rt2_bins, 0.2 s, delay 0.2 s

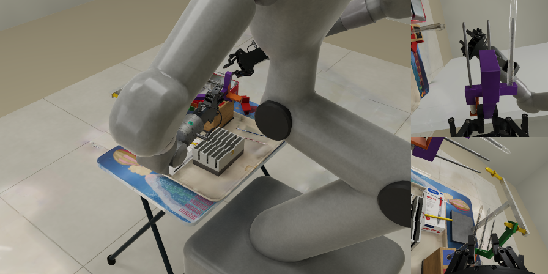R 287 -123 230, 34 92 -21, 72 -10 69, 23. L 179 60 257, 21 -98 0, -11 -3 99, 10. Camera -432 811 860, 53 -60 -61, -75 -66 0

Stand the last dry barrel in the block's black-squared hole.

0 118 150 143 127 77 141 169 128 128 128 128 128 128 255
